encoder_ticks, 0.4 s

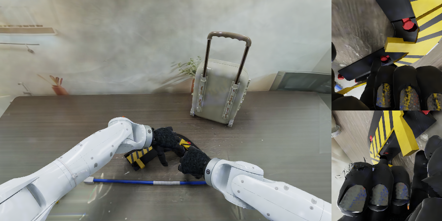R joints -72 -43 31 -106 -88 -7 14, 378 -89 35, -6 6 -100, -78 -63 1, 4, tips 21 -156 190, 15 -159 182, 3 -134 103, 12 -132 88, 23 -131 82. L joints 51 -70 -31 -63 71 -38 -4, 457 -12 21, -28 -7 -96, 65 -75 -14, 63, tips -56 123 191, -48 197 187, -32 128 99, -19 132 92, -5 139 85. Camera 79 -11 700, 67 2 -74, 0 -100 -2
1232,1563,2405,837,1047,1965,2207,4,21,-156,190,15,-159,182,3,-134,103,12,-132,88,23,-131,82,2633,1252,1693,1328,2856,1619,2001,63,-56,123,191,-48,197,187,-32,128,99,-19,132,92,-5,139,85

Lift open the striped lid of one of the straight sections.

1260,1607,2440,815,1097,1923,2201,3,21,-156,190,15,-159,182,3,-134,103,12,-132,88,23,-131,82,2632,1251,1694,1329,2857,1620,2000,65,-56,124,191,-47,196,187,-32,128,99,-19,132,92,-5,139,85
